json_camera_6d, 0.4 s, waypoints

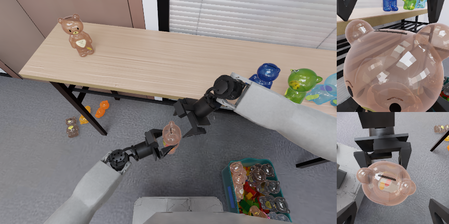R 46 46 601, -61 54 58, -34 -84 43, 89. L 11 104 661, 90 -33 28, 43 80 -43, 62. Base. Camera 1321, 0 -48 -88
{"right": {"position": [0.046, 0.046, 0.601], "rotation": [-0.718, -0.064, -0.693, -0.341, -0.836, 0.430], "gripper": 0.089}, "left": {"position": [0.011, 0.104, 0.661], "rotation": [0.083, -0.510, -0.856, 0.426, 0.795, -0.432], "gripper": 0.062}, "base": [0.000, 0.000, 0.000]}

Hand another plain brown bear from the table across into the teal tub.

{"right": {"position": [0.016, 0.072, 0.625], "rotation": [-0.715, -0.066, -0.696, -0.346, -0.831, 0.434], "gripper": 0.090}, "left": {"position": [0.010, 0.103, 0.662], "rotation": [0.089, -0.508, -0.857, 0.434, 0.794, -0.425], "gripper": 0.051}, "base": [0.000, 0.000, 0.001]}
